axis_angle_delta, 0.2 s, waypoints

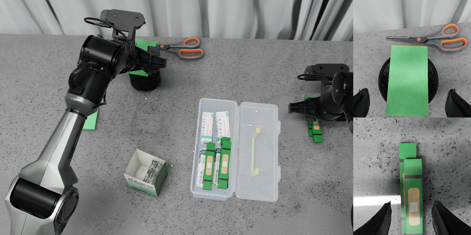R 429 -303 43, 26 -4 -97, 1 -100 4, 39. L 513 137 163, 66 -10 -75, -15 -99 0, 75. Camera 3 5 859, 45 4 -89, 4 -100 -2

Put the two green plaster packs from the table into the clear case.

right position: 0.3 0.1 -1.2; rotation: 0.95 -0.17 -0.25 2.1; gripper: 4.0
left position: 0.0 0.0 0.0; gripper: 7.4
